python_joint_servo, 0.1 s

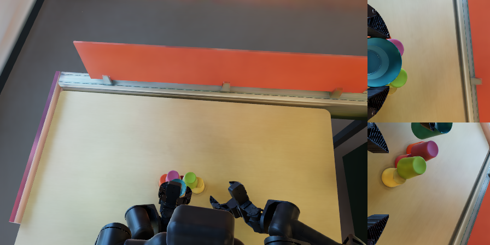R joints 12 -69 29 -149 -61 38 -30, 281 -107 250, 54 45 -71, 64 -77 0, 95. L joints 24 22 -26 -153 49 63 61, 280 75 265, 70 -11 -71, -16 -99 -1, 76. Camera 16 43 1495, 41 2 -91, 7 -100 1
right.servo_j([0.208, -1.198, 0.502, -2.604, -1.061, 0.655, -0.520])
right.gripper.move(0.095)
left.servo_j([0.421, 0.386, -0.461, -2.677, 0.852, 1.099, 1.061])
left.gripper.move(0.076)

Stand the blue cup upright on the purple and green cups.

right.servo_j([0.209, -1.198, 0.501, -2.605, -1.061, 0.655, -0.519])
left.servo_j([0.391, 0.391, -0.459, -2.660, 0.882, 1.103, 1.065])
left.gripper.move(0.062)
